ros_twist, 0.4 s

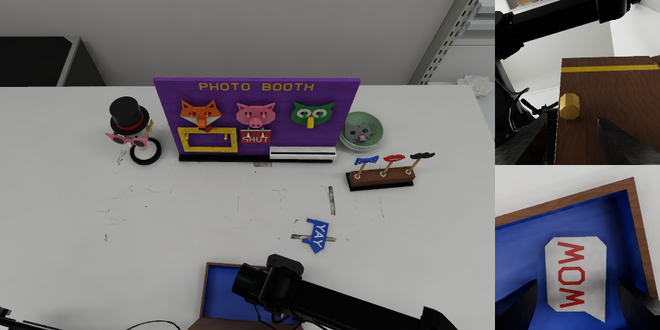R 134 -60 27, 16 -6 -99, -33 -94 0, 66. L 24 46 152, 20 -98 7, 25 -2 -97, 38. Camera 5 0 908, 49 1 -87, 1 -100 -1

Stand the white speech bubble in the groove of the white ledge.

right_twist: {linear: {x: 0.001, y: -0.001, z: -0.014}, angular: {x: 0.00, y: 0.00, z: 0.00}}
right_gripper: {position: 0.067}
left_twist: {linear: {x: 0.000, y: 0.000, z: 0.000}, angular: {x: 0.00, y: 0.00, z: 0.00}}
left_gripper: {position: 0.038}
